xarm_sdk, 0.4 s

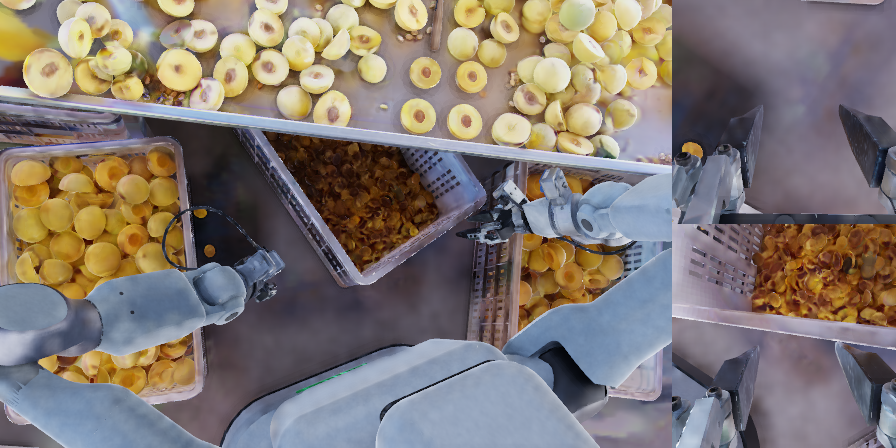R 227 -363 318, 22 50 -84, 39 -83 -39, 52. L 291 49 171, 6 -36 -93, -96 -28 4, 51. Camera 210 131 1455, 10 -20 -97, -36 -92 16
right.set_servo_cartesian([226.8, -363.1, 318.4, -155.0, -22.2, 15.0])
right.set_gripper_position(436)
left.set_servo_cartesian([290.8, 48.7, 171.1, 177.4, -21.2, -72.7])
left.set_gripper_position(424)

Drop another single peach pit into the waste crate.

right.set_servo_cartesian([227.0, -363.2, 318.5, -154.9, -22.2, 15.0])
right.set_gripper_position(437)
left.set_servo_cartesian([341.2, 86.7, 123.6, 181.5, -8.3, -90.4])
left.set_gripper_position(436)
